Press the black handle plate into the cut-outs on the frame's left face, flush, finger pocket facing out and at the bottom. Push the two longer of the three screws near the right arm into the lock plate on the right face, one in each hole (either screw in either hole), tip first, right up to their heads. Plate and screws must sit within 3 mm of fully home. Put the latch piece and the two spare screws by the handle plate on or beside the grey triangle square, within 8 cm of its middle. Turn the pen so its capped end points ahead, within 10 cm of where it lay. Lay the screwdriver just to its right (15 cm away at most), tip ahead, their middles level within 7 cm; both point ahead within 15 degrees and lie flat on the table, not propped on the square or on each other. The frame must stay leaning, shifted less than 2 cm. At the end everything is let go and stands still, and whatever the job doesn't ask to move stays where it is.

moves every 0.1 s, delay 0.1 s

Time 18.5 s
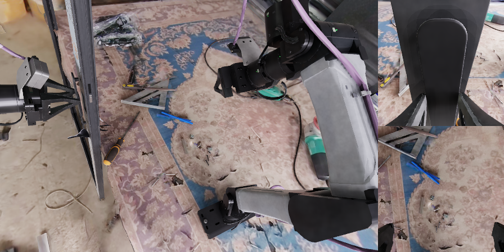C558 R548589335481589543592501539090 L453601321584532544548495412028

L501497498502499502490
L501498497
L501497497502500502490
L501497497502500502490
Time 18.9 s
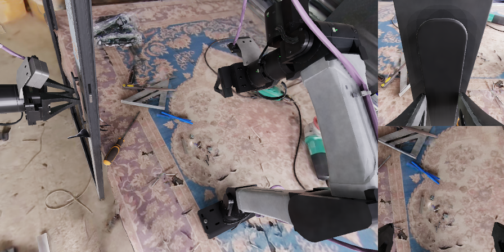C558 R548589335481589543592501539090 L453601321584532545548495413028

L501497497502500502490
L501497497
L501497497
L501497497
L501498497
L501499498
hold
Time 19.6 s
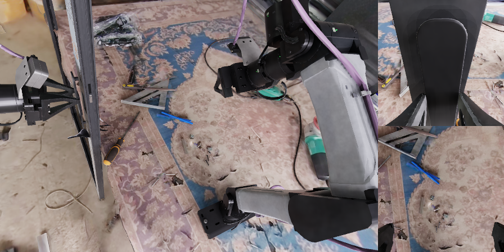C558 R548589335481589543592501539090 L453600320583532545548497413028

L500502500
L500502500
L500502501
L500503500
L500503500
L500503500
L500502501
L500502501
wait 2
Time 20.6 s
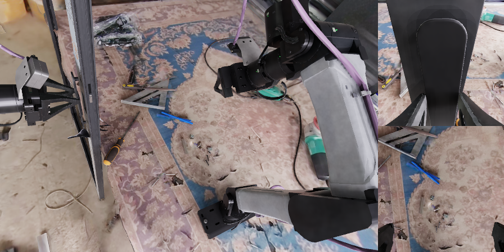C558 R548589335481589543592501539090 L453599320583532545548497413028

hold
hold
hold
hold
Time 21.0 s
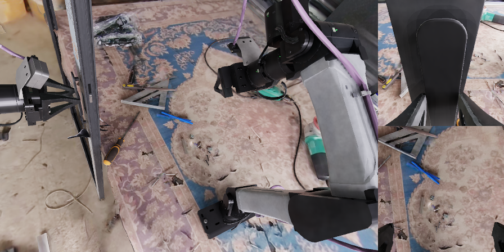C558 R548589335481589543592501539090 L453600320583532545548498412028

hold
hold
hold
L501500500
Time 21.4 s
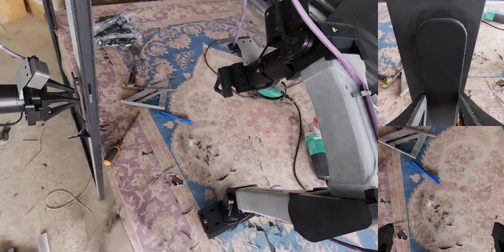C558 R548589335481589543592501539090 L453600320583532545548498413029

L503500501501500500490
L504500503
L505500504502500500490
L504499503
L503500502
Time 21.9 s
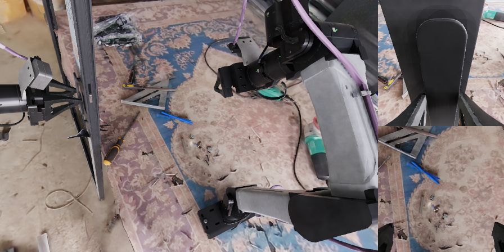C558 R548589335481589543592501539090 L454600321583532546548501412029

hold
hold
L503500502
L505501503
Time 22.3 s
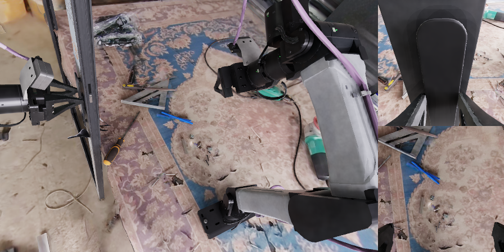C558 R548589335481589543592501539090 L454600321583532546548500413029

L505501503
L504500502
L504501502
L503501502
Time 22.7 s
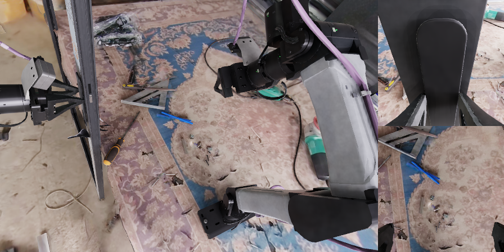C558 R548589335481589543592501539090 L455600322583532546549501413029

hold
hold
hold
L501500501499500499514
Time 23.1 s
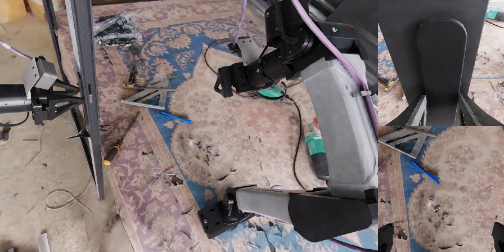C558 R548589335481589543592501539090 L456600322583532546548501413029

L501500501499500499510
L501500501499500499508
hold
hold
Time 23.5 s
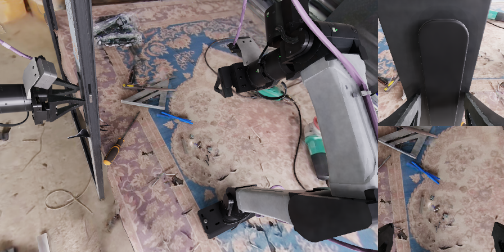C558 R548589335481589543592501539090 L456600322582532546549501413039

hold
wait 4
R498511500498502499460 L496500497
R497522499495504499460 L491499495
R494535499492506498460 L485498491
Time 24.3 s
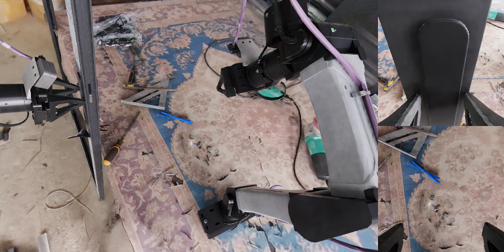C558 R547591335481589541592501539061 L456600322583533546549500413039

R494539501492509498476 L481496489500499500500
R494541503492510498486 L475496488
R496529505495509498500 L481500491499498499500
R496529506495509498500 L484499490498495500500
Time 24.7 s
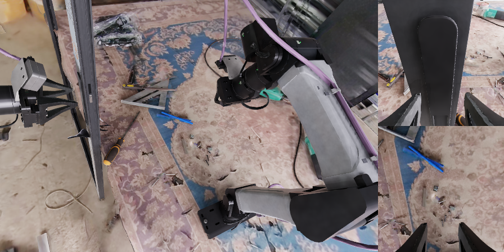C558 R545604333486594531594503534028 L451599319582533547549501413039

R495532506495510498500 L486499489497492500500
R494541503492511498500 L483498485496488501500
R496531503494509498500 L485496489497490502500
R496530504495509498500 L484496491497488504500
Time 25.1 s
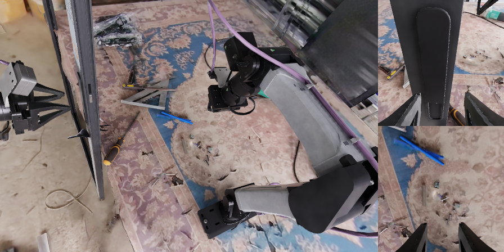C558 R543615333490597523596504526028 L449598315579534551555498416039

R495532504495509498500 L482499491495486504500
R494542502492510497500 L480502487493482505500
R496532502494508497500 L482500492495486504500
R496531503494509497500 L481500493495485504500
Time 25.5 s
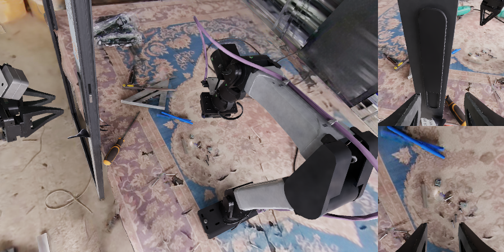C558 R541626333493599516598504519028 L447596310572538558564497423039

R496532503494510497500 L480502493494484504500
R495542501492510497500 L478504489493481505500
R497534499493508497500 L481501492495485505500
R497533499494508497500 L480500492495484505500
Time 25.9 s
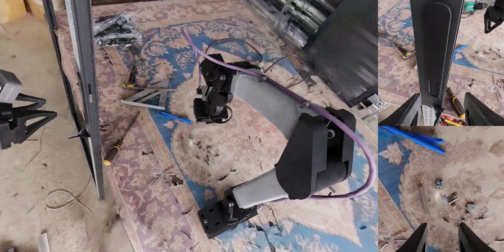C558 R540637333497600508599502511028 L444595307563542565573496432039

R495532501495508498500 L478502491494483505500
R495537499493508497500 L477503489493482505500
R497530498494506497500 L480502492495485504500
R498524499497504498500 L481502492495485504500
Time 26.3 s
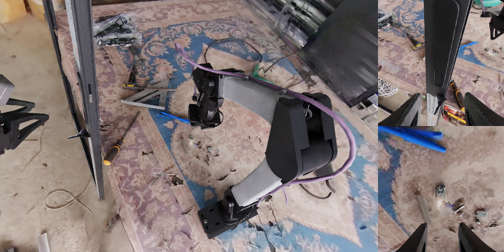C558 R538647334499600502600501504028 L441594304552547571581497442039

R499520499499503499500 L481505492494485504500
R500521498 L480503491494485504500
R501520497 L480502492495486504500
R500517498 L482504493495488503500
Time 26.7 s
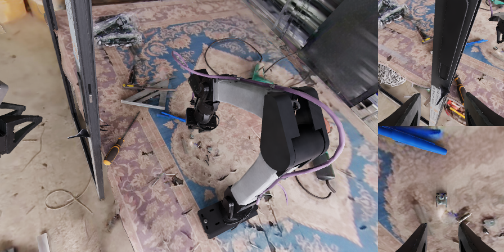C558 R538654334500600501600500501028 L439593301543551575587497451039

R500512498 L485506494495490502500
R500511497 L486507494495491502500
R501511496 L486506493495491503500
R501513495 L485505493495490503500
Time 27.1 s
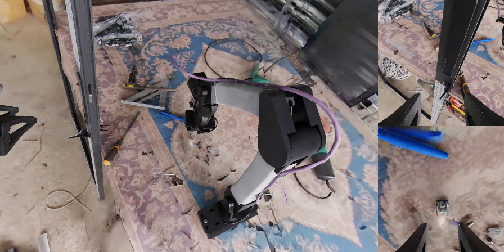C558 R537657335499600502600501501028 L437592300538553576590497457039

R502514495497501499500 L485504492496490503500
R502512495497501499500 L486505494496491502500
R501508496 L487506495497493502500
R501505496 L489506497497495501500
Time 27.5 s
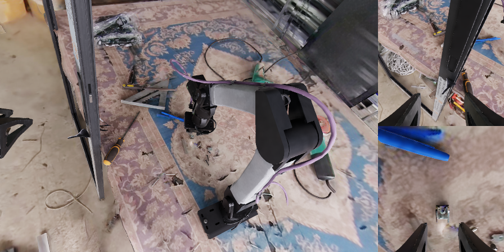C558 R537659335499600501600501501028 L436592298533555577593498462039

R502504495 L489506498497496501500
R502504495 L490505498497496502500
R502504494 L490505499498496502500
R502504494 L490504499498496502500
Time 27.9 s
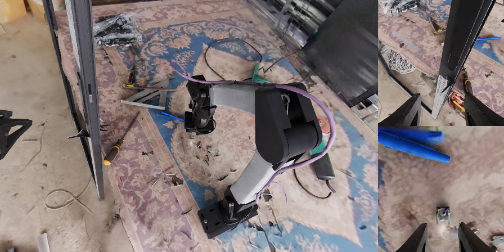C558 R537659335499600501600501501028 L435592298532556577593498463039

R502504494497501499500 L490504499498496502500
R502504494497501499500 L490504499498497502500
R502504494497501499500 L491503499498497502500
R502504494497501499500 L491503499499497502500
R502504494497500499500 L490503499499497502500
R502503494 L491503500499497502500
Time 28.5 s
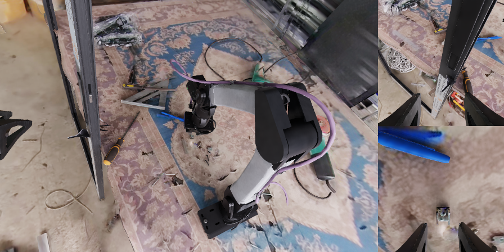C558 R537660335499600501600501501028 L435593297532556577593497463039

R502502495 L491503500499497502500
R502502495 L490503500499497502500
R501502495 L490503500499497502500
R501502495 L491503500499497502500
R501501496 L491503500499497502500
R501501496 L491503500499497502500
R501501496 L490503500499497502500
R501501496 L490503500499497502500
R501501496 L491503500499497502500
R501501496 L492503500499498502500
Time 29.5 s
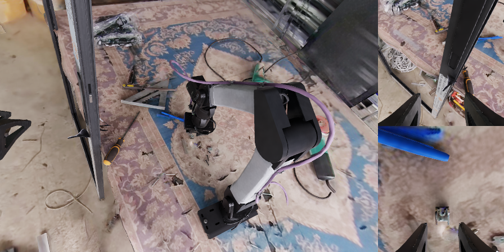C558 R537660334500600501600500500028 L435593297531556577593497464039

R501501496 L493503500499498502500
R501501497 L493503500
R501501497 L493503500
R501500498 L493502500
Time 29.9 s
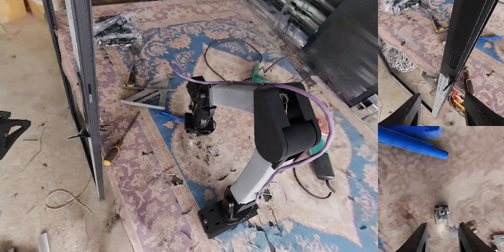C558 R538660334500600500600500500028 L435593297531556577593497464039

L493502500
R500504501 L494502500
R499507502500499500500 L494502500
R499507503 L495502500
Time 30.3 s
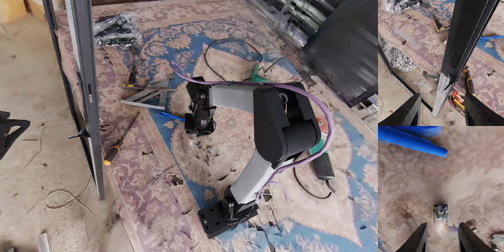C558 R538661333500600498600500500028 L434593297530557577594498465039

R499507504 L495502500
R498507506502498500500 L495502500
R498507506503498501500 L495502500
R498508506503498501500 L495502500
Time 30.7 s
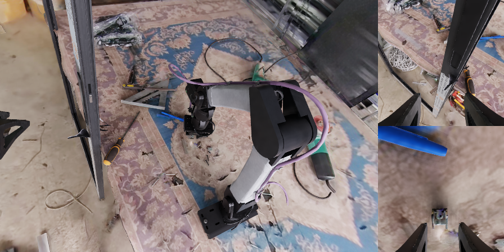C558 R538663333501600497600499501028 L434593297530557577594498465039

R498508505503498501500 L495502500
R497507506503498501500 L495502500
R497505506502498501500 L496502500
R498502506502498501500 L498501501
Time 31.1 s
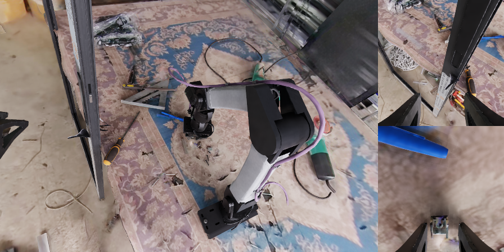C558 R538666333501600497600499501028 L433593297529557577594498466039

R498502506502498501500
R498502506503498501500
R498502506503499501500
R498502506
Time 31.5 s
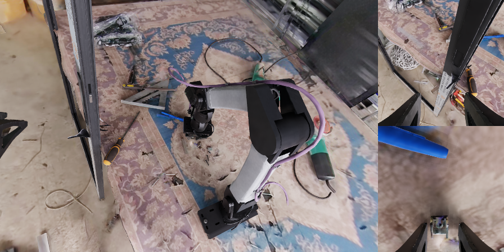C558 R538666333501600497600499501028 L433593297529557577594498466039

R498502506
R498502505
R498502505
R498501505
R498501505502499501473
R498501505502499501473
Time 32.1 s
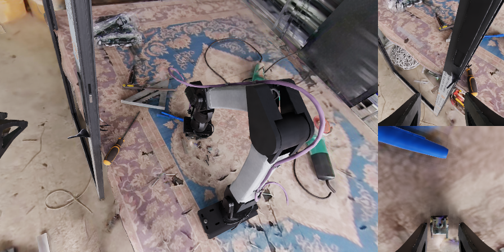C558 R538666333501600497600499501021 L433594297529557577594498466039

R499501505502499500488
R499501505502499500488
R499501505502499500488
R499501505
R499501505
R499501505
R499501504
R499501503
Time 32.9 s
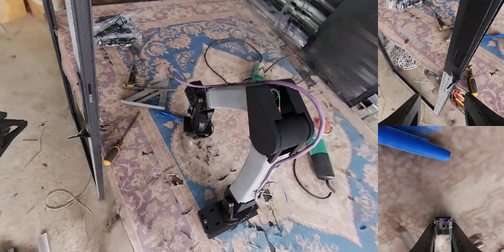C558 R538666333500600498600500501014 L433593297528557577594499466039

R500501503
R499501503
R499501503
R499491503
R499481503
R496464507
R492448511
R483451519504499501490
R476463523504500502490
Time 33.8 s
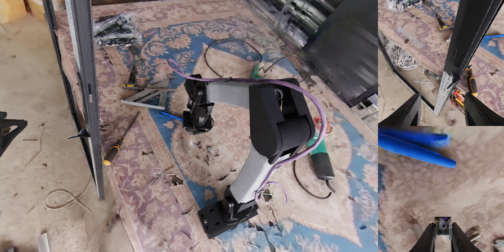C558 R535659337500600499600500502014 L433593297528557577594499466039

R478478518
R477490519500502500490
R475495521500502500490
R472495525501502501490
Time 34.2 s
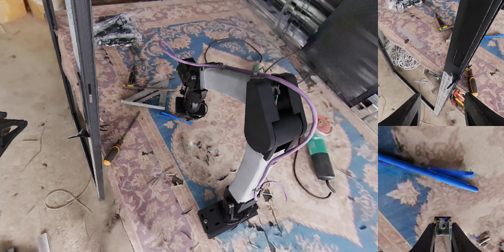C558 R527653346498600504600502504014 L433593297528557577594499466039

R470493528503503502490
R470492529503503502490
R470492528502503502490
R470493529502503502490
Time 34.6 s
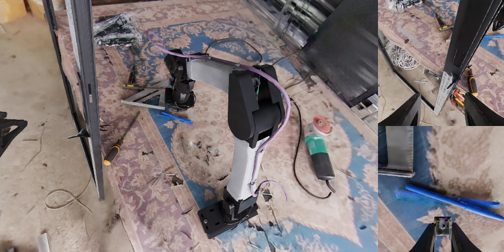C558 R517653356496600507600504505014 L433593297528557577594499466039

R470494528502503502490
R471494527502503502490
R471494527502502502490
R471494527502502501490
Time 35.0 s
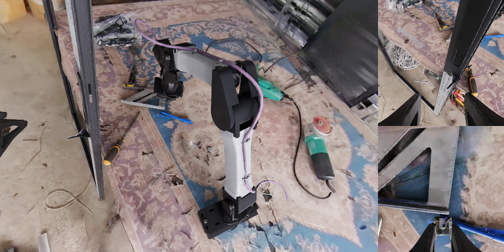C558 R506653367493599511600506505014 L433593297528557577594499466039

R472494525501502501490
R477500520501503501490
R484505514
R492505507499503499490
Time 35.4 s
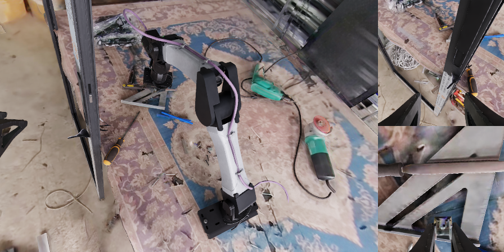C558 R496654376490599514599509505014 L433593297528557577594499466039

R497507503
R500507500
R500506500
R501509499
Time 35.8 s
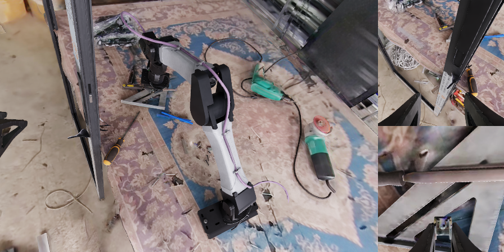C558 R494657377491599513600508504014 L433593297528557577594499466039

R501509500
R500510500
R500509501
R500509501
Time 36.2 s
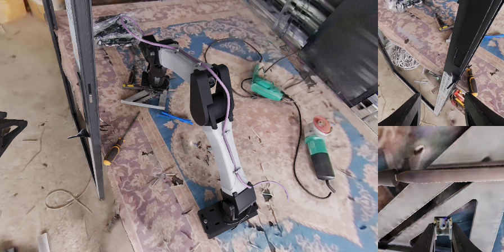C558 R495660377492599512600508504014 L433593297528557577594499466039

R500506501
R500504501
R499501502
hold
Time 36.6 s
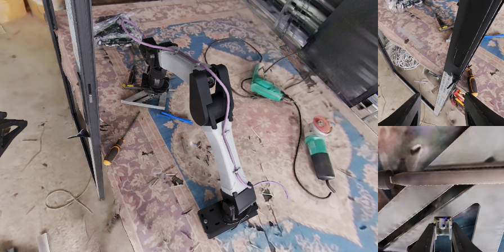C558 R495662377492599512600508504014 L433593297528557577594499466039

hold
hold
hold
hold
